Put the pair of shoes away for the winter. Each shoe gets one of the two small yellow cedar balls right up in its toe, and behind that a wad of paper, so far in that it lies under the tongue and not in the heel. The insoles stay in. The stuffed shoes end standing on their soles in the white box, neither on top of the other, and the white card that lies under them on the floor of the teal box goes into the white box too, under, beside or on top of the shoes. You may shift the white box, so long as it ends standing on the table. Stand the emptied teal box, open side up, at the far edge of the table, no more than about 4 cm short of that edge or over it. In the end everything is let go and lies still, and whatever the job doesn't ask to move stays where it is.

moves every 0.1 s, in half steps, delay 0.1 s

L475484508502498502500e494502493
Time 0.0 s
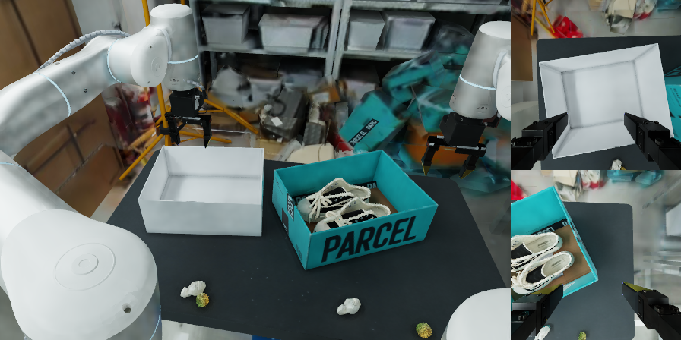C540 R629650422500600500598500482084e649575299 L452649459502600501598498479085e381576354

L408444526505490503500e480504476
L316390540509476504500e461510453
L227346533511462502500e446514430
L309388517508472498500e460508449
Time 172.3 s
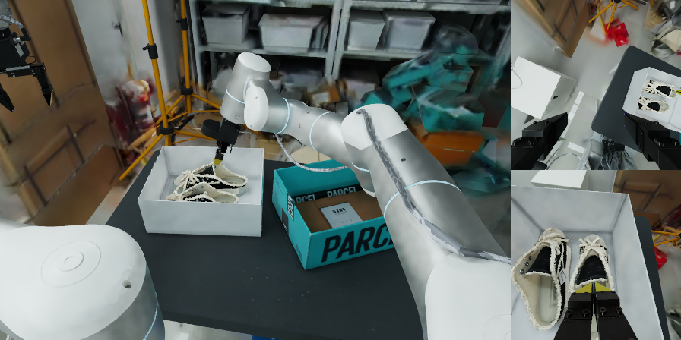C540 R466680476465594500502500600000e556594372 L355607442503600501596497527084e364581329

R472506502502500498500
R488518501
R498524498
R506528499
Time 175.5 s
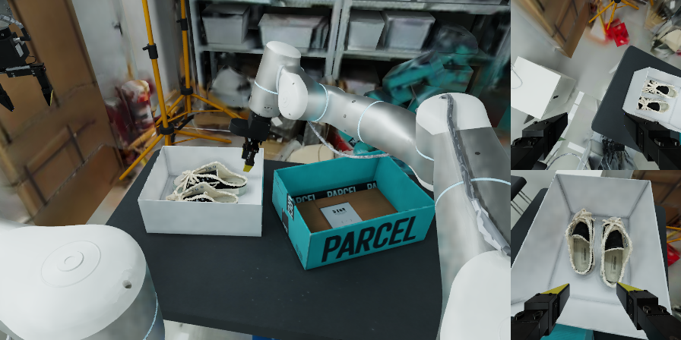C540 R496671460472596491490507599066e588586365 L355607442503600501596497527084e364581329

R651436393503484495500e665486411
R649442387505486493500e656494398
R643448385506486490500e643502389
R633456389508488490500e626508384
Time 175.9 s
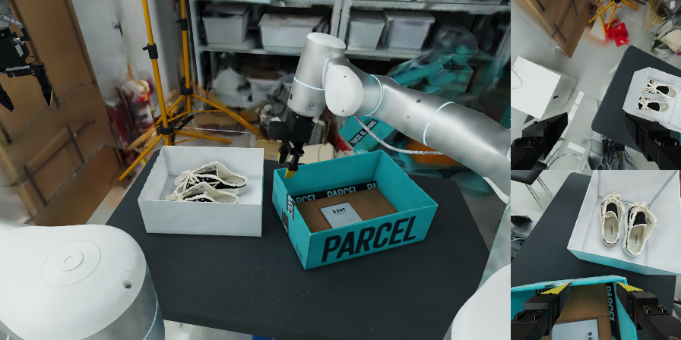C540 R530660437481598489479506597066e620584346 L355607442503600501596497527084e364581329

R620464394510490490500e610512386
R606474403508494490500e589514392
R584480418508496490500e568514407
R562486439507496492500e548512428
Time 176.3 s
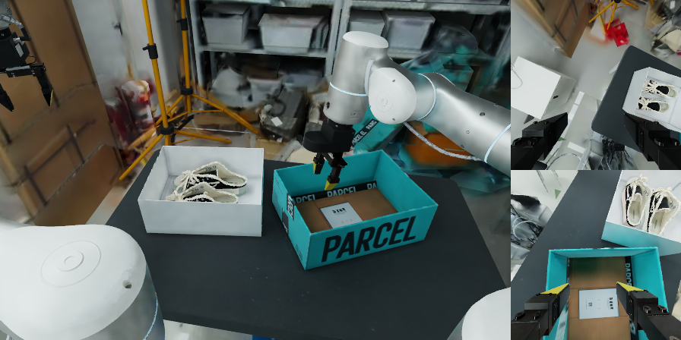C540 R551655420489599494475503597066e637586329 L355607442503600501596497527084e364581329

R536490459503496495500e529508455
R515496482e512504479
R503498495
hold
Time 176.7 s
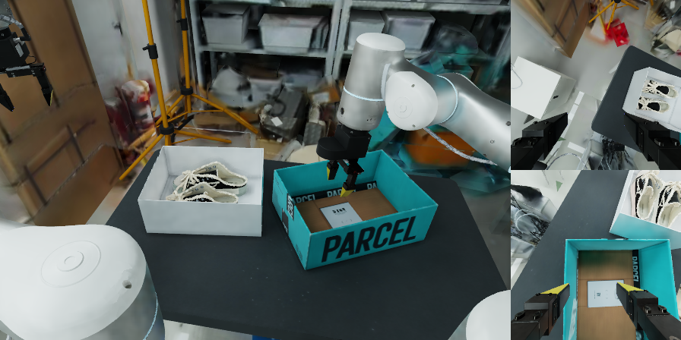C540 R556654415491599495473503596066e642588321 L355607442503600501596497527084e364581329

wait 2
R539516491503500497500e518506469
R619556466508500490500e545516408
R680590432507502484500e562526355
R659588422501506485500e550524366
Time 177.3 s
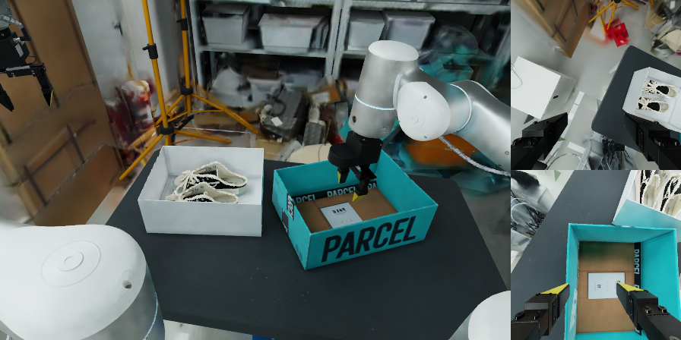C540 R569660412496600500471499596066e646589313 L355607442503600501596497527084e364581329

R575548449499504494500e523512429
R512514481
R495502497
hold
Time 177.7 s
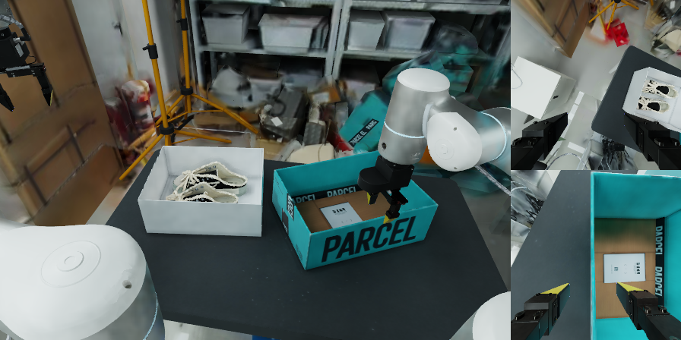C540 R584668404500600500473500596066e652592298 L355607442503600501596497527084e364581329

hold
R498514498500500500474
R498526498500500500474
R499534496498498500485
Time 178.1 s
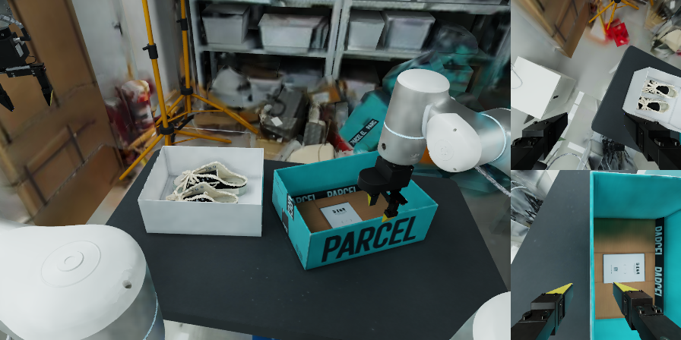C540 R584670405500600501473499596042e652593298 L355607442503600501596497527084e364581329

R497534497
R500532498
R500528498
R500526498
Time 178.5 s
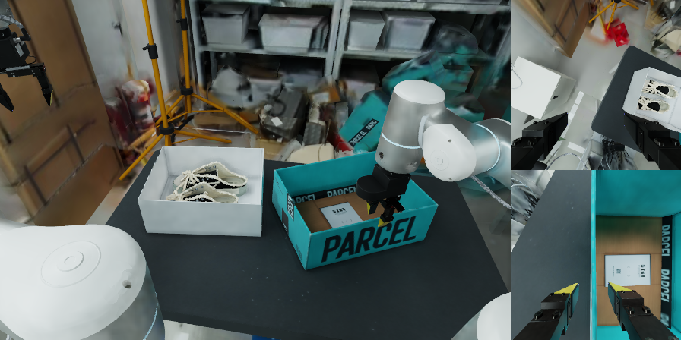C540 R584675404500600500472500596041e652595298 L355607442503600501596497527084e364581329

R500524500
R500522498
R500518500
R500516500
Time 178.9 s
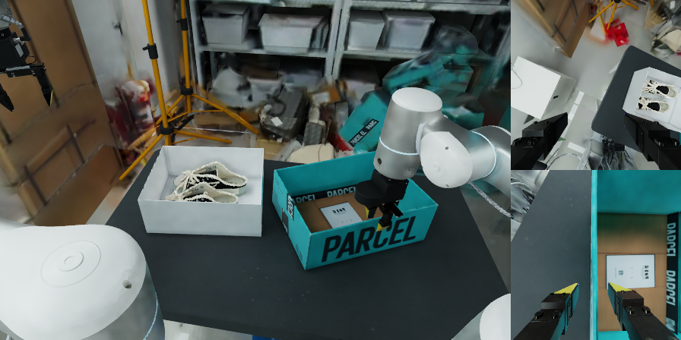C540 R583679404500600500472500596041e652597298 L355607442503600501596497527084e364581329

R500516500
R500512500
R500506500500500500460
R500502502500500500460
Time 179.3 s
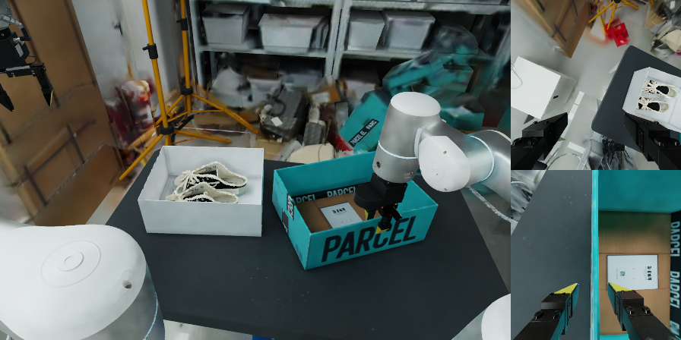C540 R583681404500600500472500596027e652598298 L355607442503600501596497527084e364581329

R500502502500500500473
R502502500500500500493
R502502500500500500494
R500502500500500500494
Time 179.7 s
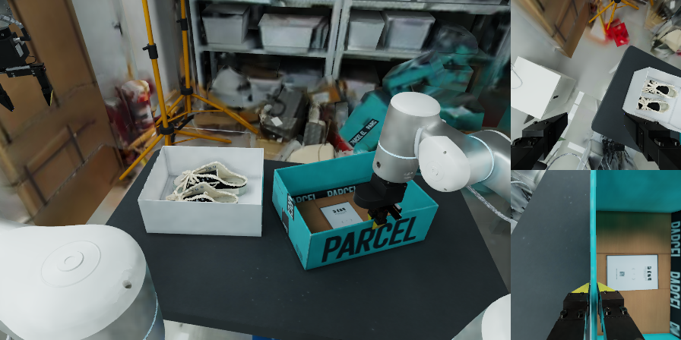C540 R583681404500600500472500596007e652597298 L355607442503600501596497527084e364581329

R500490500
R502478500
R500466502
R499462504
R499474504
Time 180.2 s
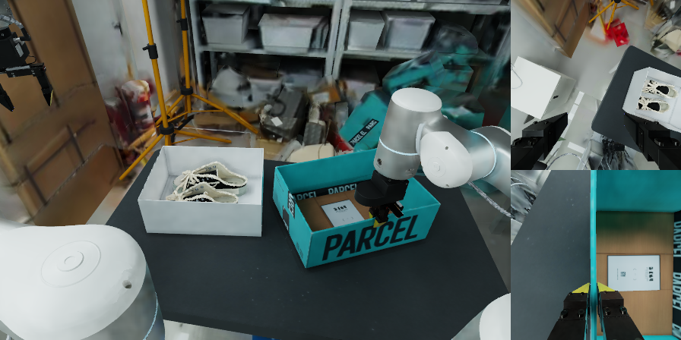C540 R584678403500600499472501596006e652596298 L355607442503600501596497527084e364581329

R500486502
R500494502
R500494502
R498494502
R498494502
R500496500
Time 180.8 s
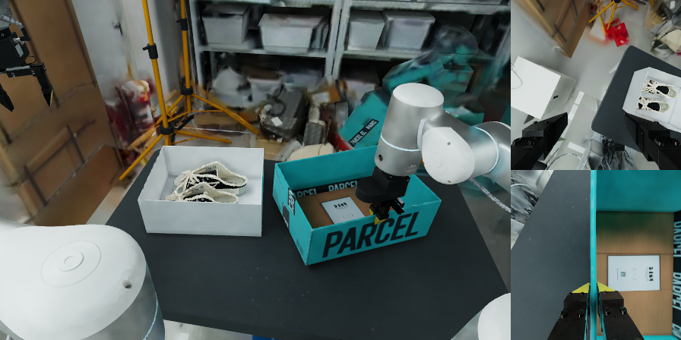C540 R584676404500600500472500596006e652595298 L355607442503600501596497527084e364581329

hold
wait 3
R498496500500502500495e498498502
R490486500497508503495e498498509
R479470498493516506495e497496515
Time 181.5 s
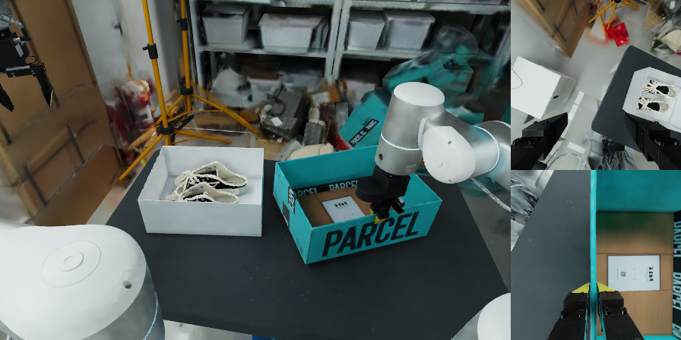C540 R583675403499600498475501597006e652595299 L355607442503600501596497527084e364581329

R467454499492522508495e495494522
R459436499488528511495e493492526
R450422495485532514495e490492531
R443408492483534514495e489492535
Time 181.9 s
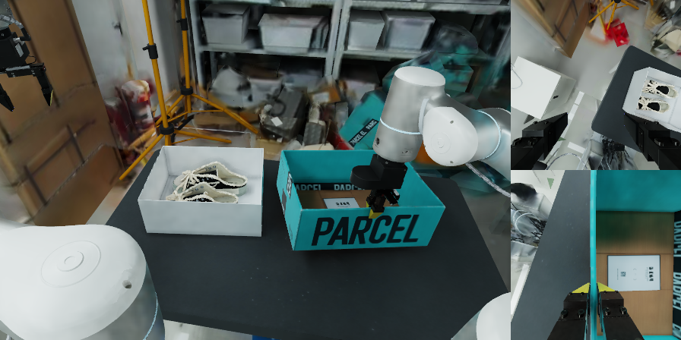C540 R576666400492599491492509599006e651594302 L355607442503600501596497527084e364581329

R437394485480534513495e488490538
R434382478478534513495e484488540
R434372469476532511495e485488542
R438368462474530510495e483488543
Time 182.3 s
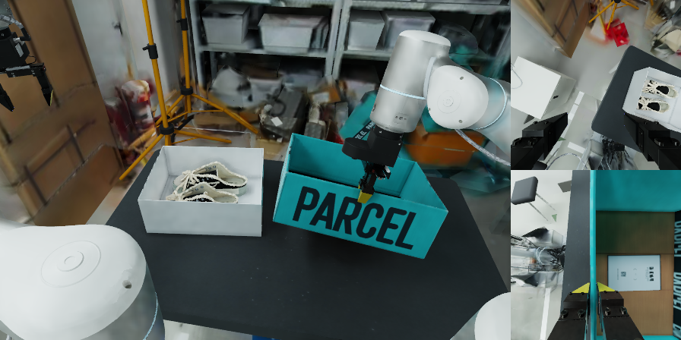C540 R563642393478594475520529593006e648592310 L355607442503600501596497527084e364581329

R442364458471526508495e481488545
R450364450473522506495e481486543
R460366447474518504495e480488541
R469372443476512501495e480488537
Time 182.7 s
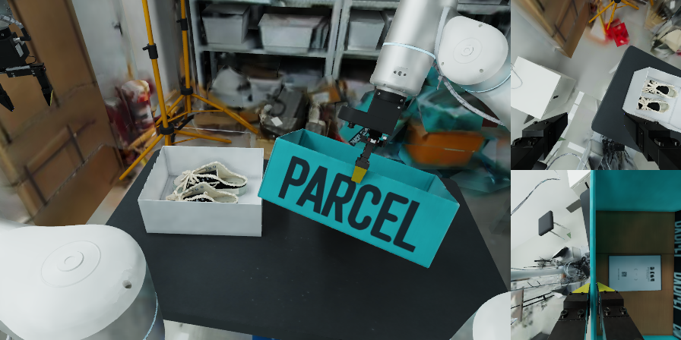C540 R553616380469586460535550579006e645589317 L355607442503600501596497527084e364581329

R478382445478510501495e481488537
R485394448479506498495e483490532
R494410454483504498495e484492528
R498428464487502497495e487492523
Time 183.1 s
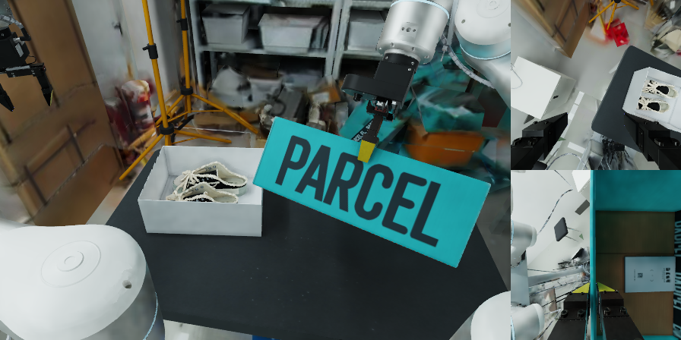C540 R550597370468580449541560569006e642588322 L355607442503600501596497527084e364581329

R500448473491502498495e491496516
R499470486e494498510
R499488496e497500505
hold
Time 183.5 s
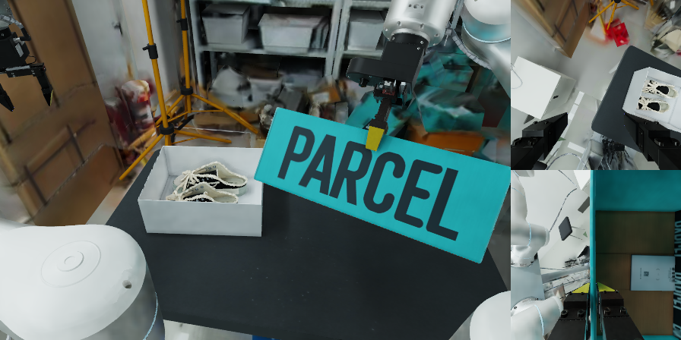C540 R550588365468578446543563565006e641587325 L355607442503600501596497527084e364581329

hold
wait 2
R493502506499500504495e497506505
R478506519495504513495e494524511
R456512540489508525495e490546519
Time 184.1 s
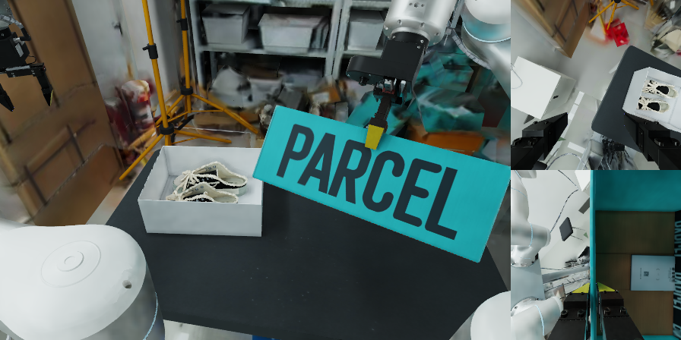C540 R548587366464576446540565564006e640590326 L355607442503600501596497527084e364581329

R433520560483512534495e482568529
R411524579478516542495e471584537
R393524593475520544495e460594544
R378524605469522546495e447598548
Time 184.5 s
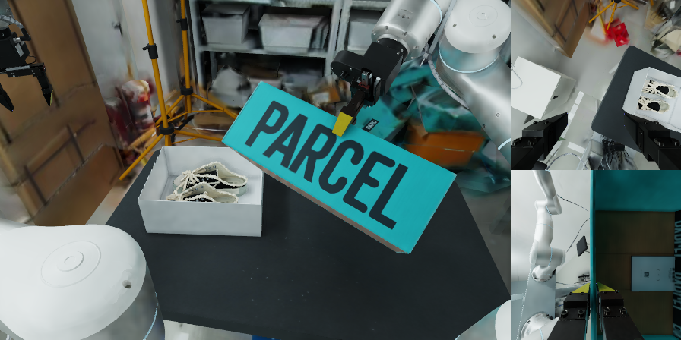C540 R532588382438555444526581552006e635604332 L355607442503600501596497527084e364581329

R365522614467522546495e436598553
R354524620464524543495e424592556
R349522621463526539495e416580555
R349522621466526532495e412566554
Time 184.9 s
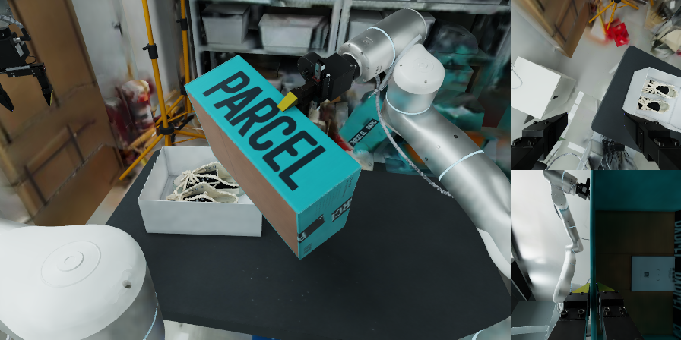C540 R509588404417523450506595532006e624620340 L355607442503600501596497527084e364581329

R354520616469524525495e409552553
R360514611469524519495e411536550
R375512603472524514495e418522545
R392510593480522511495e429510538
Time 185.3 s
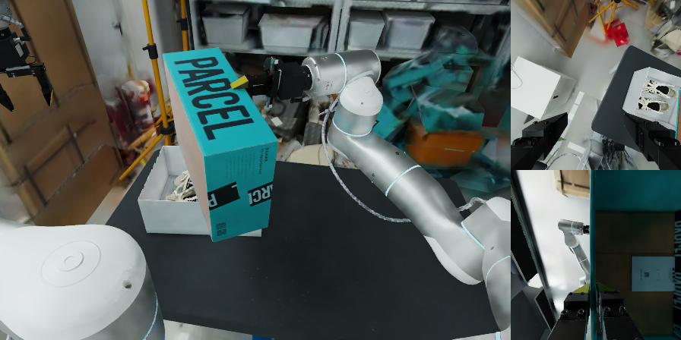C540 R480587432405493469490599509006e606630351 L355607442503600501596497527084e364581329

R412508583483520506495e440502534
R433504568486518503495e453496527
R454502551490514502495e467496517
R472504529496508499495e480496511
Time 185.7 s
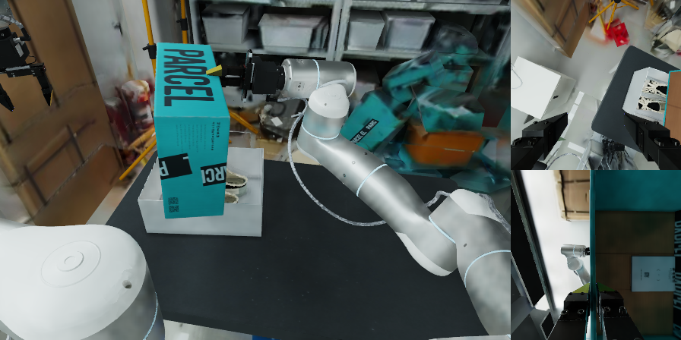C540 R468587447402486483486599501006e596631356 L355607442503600501596497527084e364581329

R486506509e491498504
R494504501
hold
hold
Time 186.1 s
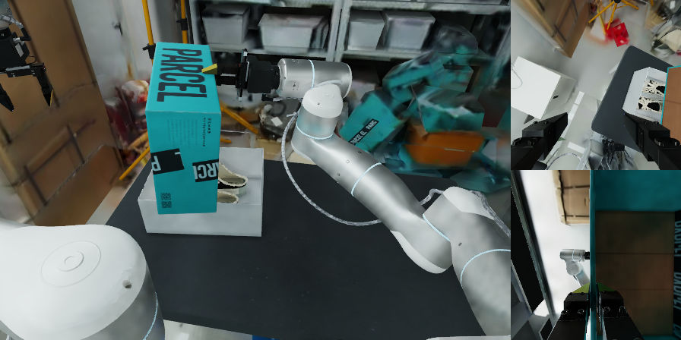C540 R466587448402487484487599501006e594631357 L355607442503600501596497527084e364581329

hold
hold
R517504513498500509495e495516495
R562518540493502526495e482552483
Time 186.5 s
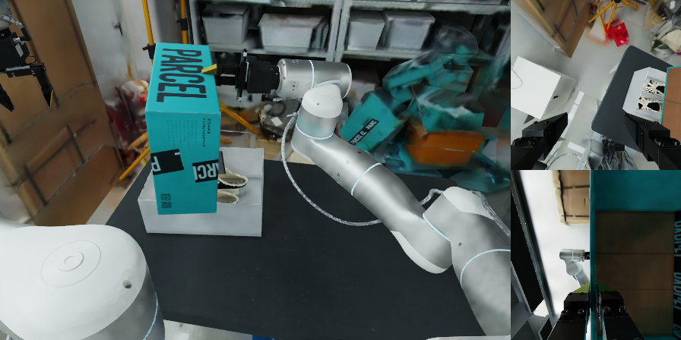C540 R466587448402486484486599501006e593633356 L355607442503600501596497527084e364581329

R614550571486504550495e462596467
R640598588482508565495e437624455
R623634577478510568495e415626449
R584636549481508562495e410604454
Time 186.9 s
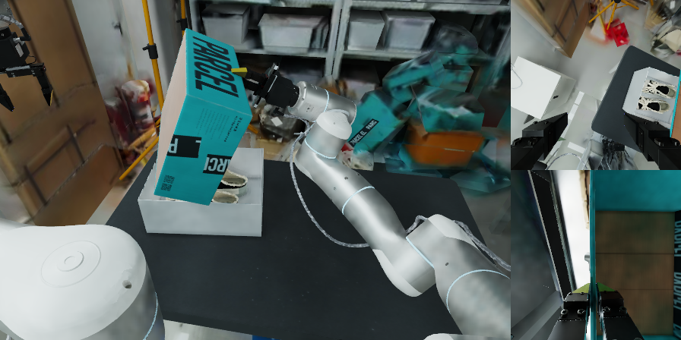C540 R487593458414451486451587498006e585647352 L355607442503600501596497527084e364581329

R544602523487506542495e432566468
R514552509493502516495e468528485
R504512501
R502496498
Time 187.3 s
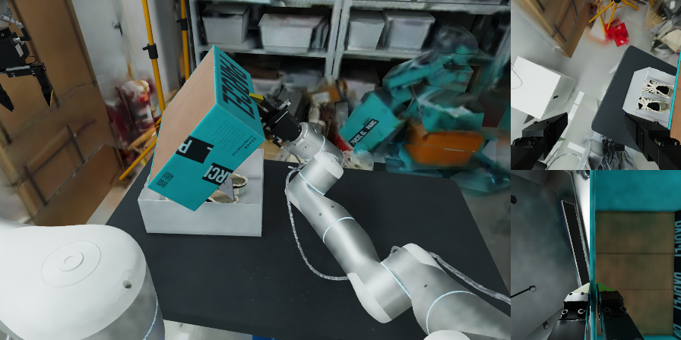C540 R495609463427432493432573493006e574660346 L355607442503600501596497527084e364581329

R502496500
hold
hold
R493440504e497494507
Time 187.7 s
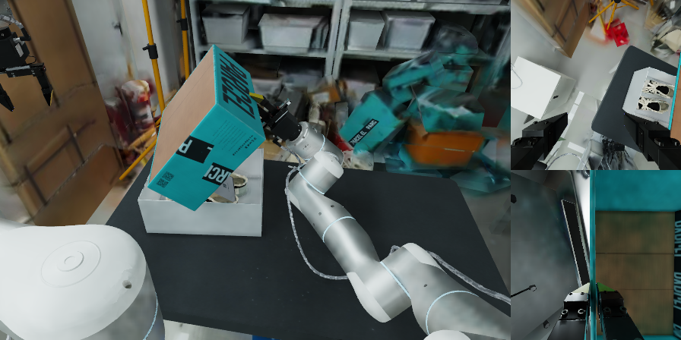C540 R495609463427432493432573494006e573659347 L355607442503600501596497527084e364581329

R482328504e495474522
R485278489e496466528
R496334474511500506495e500474520
R500440484505500505495
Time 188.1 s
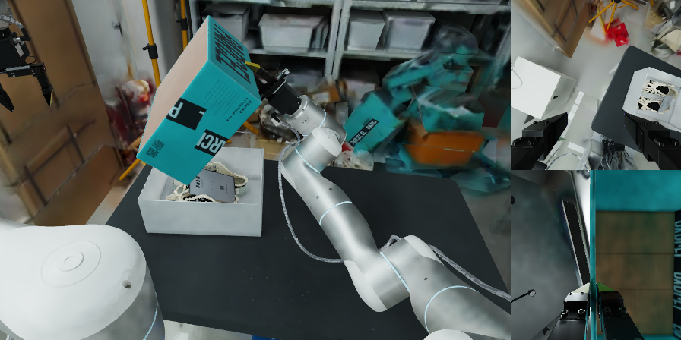C540 R493578463428431492432573495006e573656350 L355607442503600501596497527084e364581329

R498512502
R497518503
R496510501
R496506501
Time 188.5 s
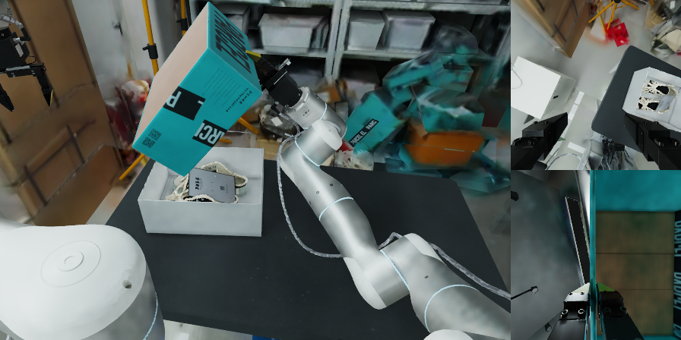C540 R493579463428431493431572494006e573655350 L355607442503600501596497527084e364581329

R498506500
hold
hold
hold
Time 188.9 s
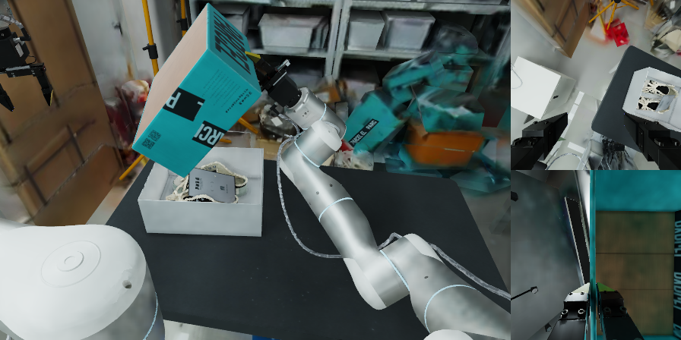C540 R492580463428431493431572494006e573655350 L355607442503600501596497527084e364581329

hold
R503502497502500498495e506498501
R517506492505500495495e518498498
R538508486510500490495e534496495
R561508480513502485495e549494491
R583510476516504480495e565490488
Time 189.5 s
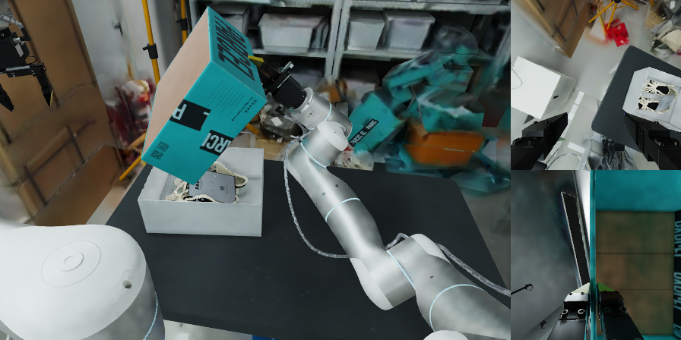C540 R497583460423438489437578497006e580654349 L355607442503600501596497527084e364581329

R597510468519504475495e577484485
R608506462522502469495e586474483
R618500458523502464495e593462484
R623494455524502460495e599450482
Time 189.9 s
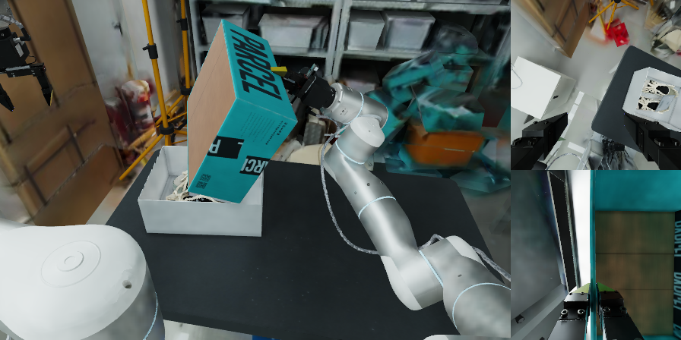C540 R514588451411460481457590508006e595649346 L355607442503600501596497527084e364581329

R622490451525502454495e599438482
R622482449523502448495e597426483
R620472449523502446495e590416482
R614464450523502446495e582406484
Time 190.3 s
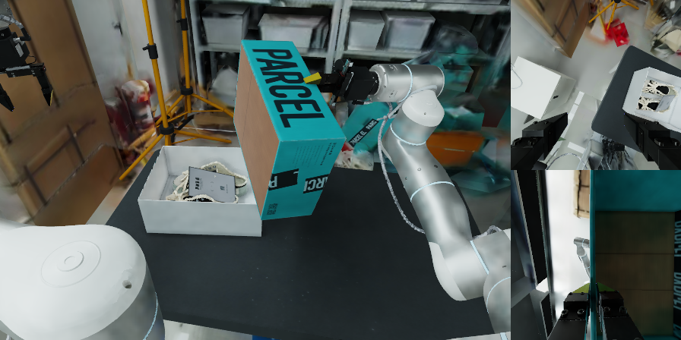C540 R535591440403499476494597521006e614635342 L355607442503600501596497527084e364581329

R604458451519502445495e574400484
R594454453517502445495e563398486
R585450457516504449495e550402487
R571448462512504454495e539408489
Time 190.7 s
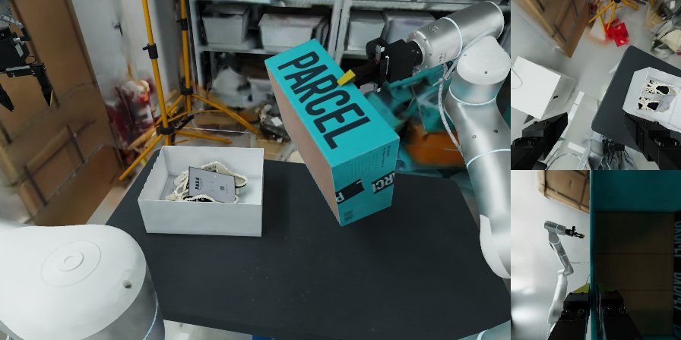C540 R551588431409535476528591530006e625619340 L355607442503600501596497527084e364581329

R560452466509504459495e529416492
R545456474509504465495e517428494
R533464481507502474495e511446495
R520474487503502487495e505468497
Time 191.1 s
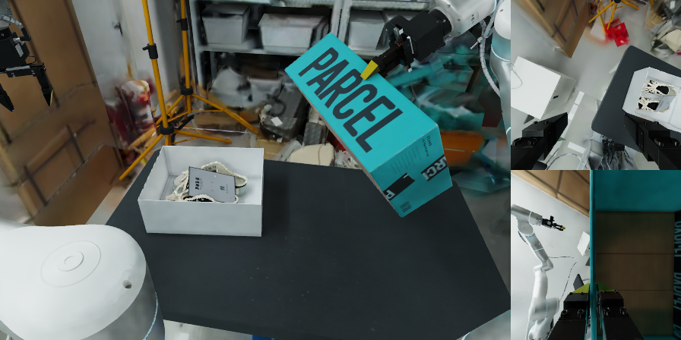C540 R562580424424561480554578533006e631604338 L355607442503600501596497527084e364581329

R509486496e503488497
R506496501
hold
hold
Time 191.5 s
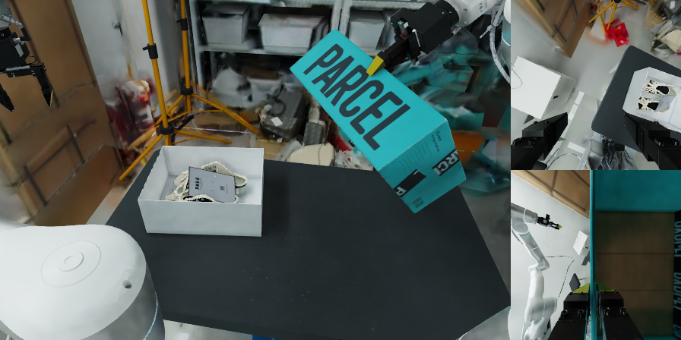C540 R563578423424563481555576533006e632601338 L355607442503600501596497527084e364581329

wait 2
R499508504503500497495e502498498
R493532514508498492495e503498495
R484570528513494485495e505496493
R476610538519490475495e506494490
R476642540524484468495e510494488
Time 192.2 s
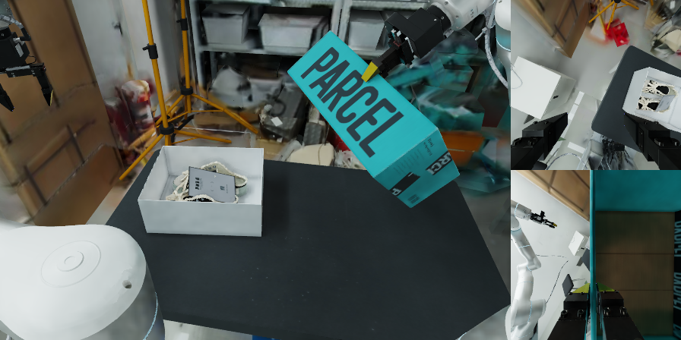C540 R561589429431571486560567544006e633600336 L355607442503600501596497527084e364581329

R483666536526478461495e513492483
R495686532527472457495e512490481
R507700521527464455495e514490481
R520704506525456454495e516490478
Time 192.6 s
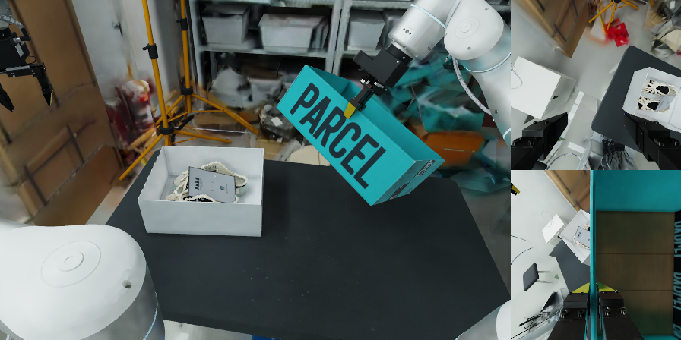C540 R560622438454589494562537569006e635598333 L355607442503600501596497527084e364581329

R531700493520452453495e516488478
R537686482519450455495e516488478
R539668473514448460495e515488476
R540646467509452465495e514488479
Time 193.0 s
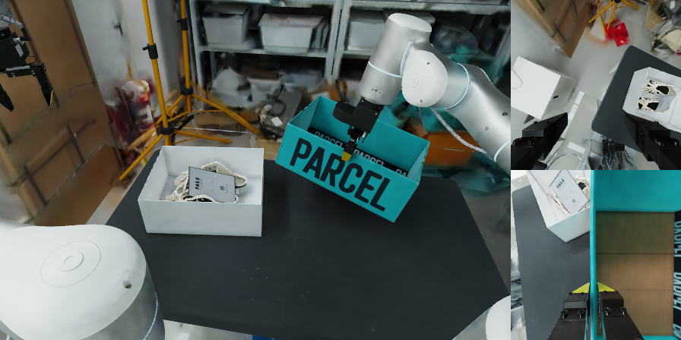C540 R567657438484599498539508592006e637596330 L355607442503600501596497527084e364581329

R537620465506458472495e510490481
R530588469504468479495e509492484
R519556475499482488495e506494490
R508526488499492494495e501498496
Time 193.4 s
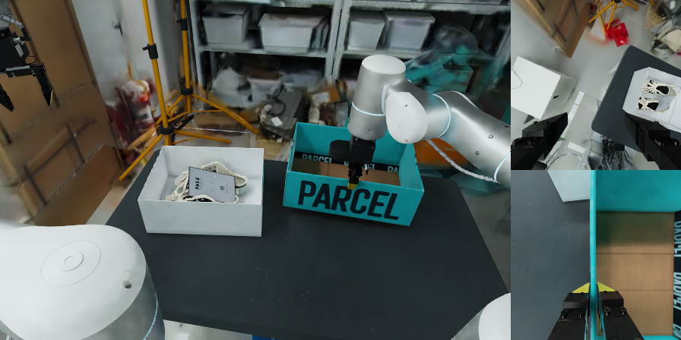C540 R573674434499600500518500598006e639594327 L355607442503600501596497527084e364581329

R501508496
hold
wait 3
R500514500
R500526500
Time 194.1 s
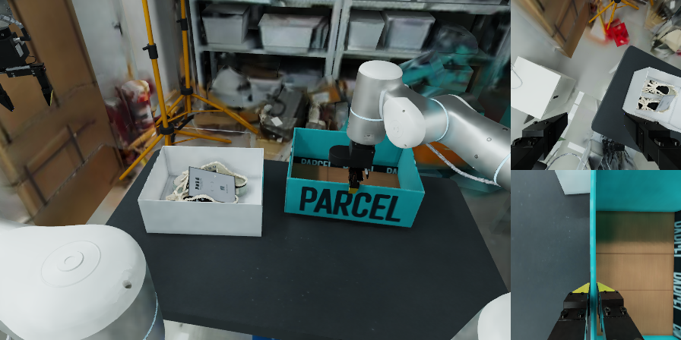C540 R574675433500600500517500599006e639594327 L355607442503600501596497527084e364581329

R500534498
R500526500
R500518500
R500512502
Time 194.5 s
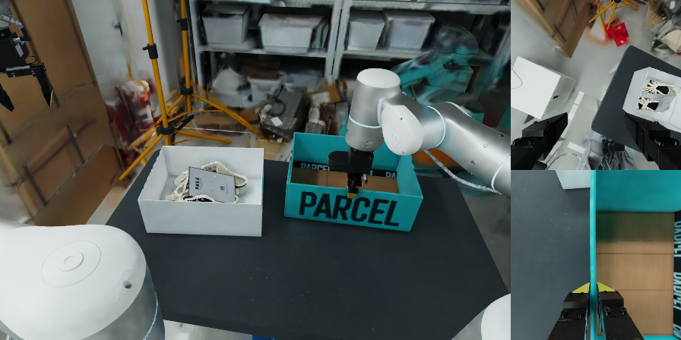C540 R574680433500600500517500599006e639596327 L355607442503600501596497527084e364581329

R500508502500500500525
R500504502500500500525
R498502500500500500519
hold
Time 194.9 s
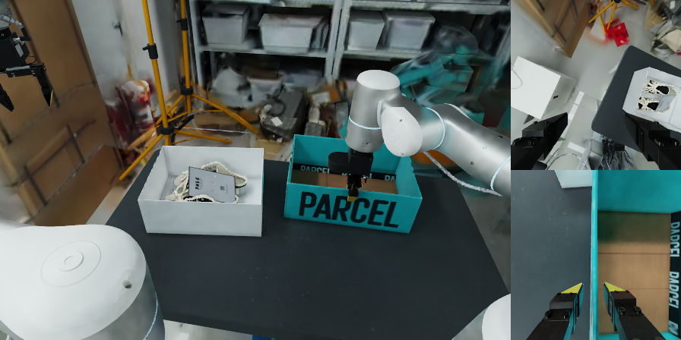C540 R574681433500600500517500599029e639596327 L355607442503600501596497527084e364581329

hold
hold
hold
R502490500500500500536
R502476500500500500536
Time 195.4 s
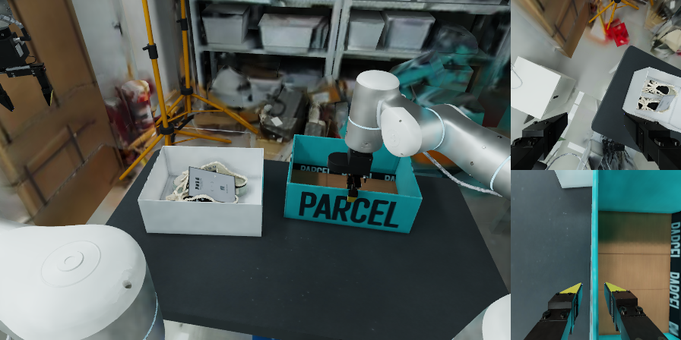C540 R574681433500600500517500599043e639596327 L355607442503600501596497527084e364581329

R500466500500500500524
R498462502500500502505
R500464502
R502464502
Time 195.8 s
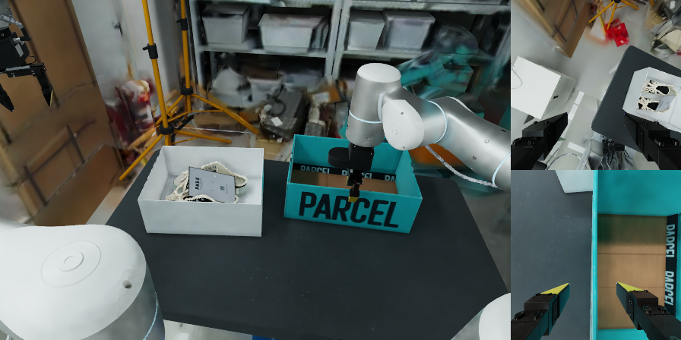C540 R573676433500600499517501599066e639594327 L355607442503600501596497527084e364581329

R500464500
R500466500
R500466500502500500519
R500464500502500500519
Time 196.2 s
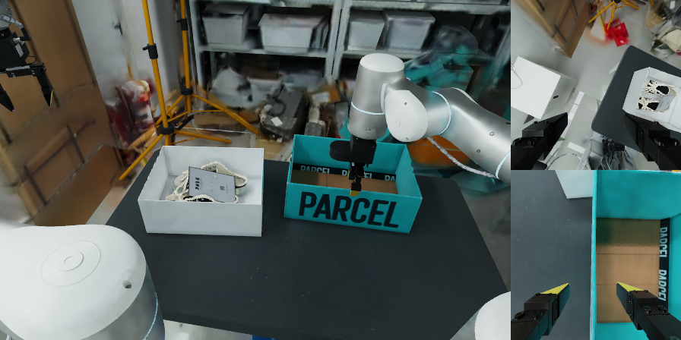C540 R574670433500600499517501599070e639592327 L355607442503600501596497527084e364581329

R500462500500500502511
R500464500
R502478502
R502490500
